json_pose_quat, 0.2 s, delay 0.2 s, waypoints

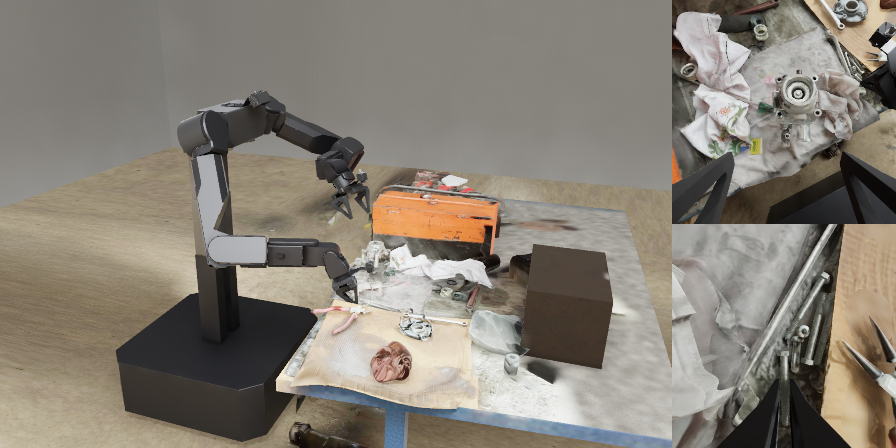R 492 -203 14, 44 5 -90, 30 -95 9, 7. L 422 46 215, 59 -27 -76, -42 -91 0, 84. Camera 985 -1733 855, -32 88 -34, 94 34 0
{"right": {"position": [0.492, -0.203, 0.014], "rotation": [0.010, 0.961, 0.160, 0.225], "gripper": 0.007}, "left": {"position": [0.422, 0.046, 0.215], "rotation": [0.074, 0.917, -0.203, 0.335], "gripper": 0.084}}

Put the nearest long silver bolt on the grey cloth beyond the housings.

{"right": {"rotation": [0.010, 0.963, 0.155, 0.220], "gripper": 0.000}, "left": {"position": [0.423, 0.046, 0.216], "rotation": [0.074, 0.916, -0.203, 0.337], "gripper": 0.085}}
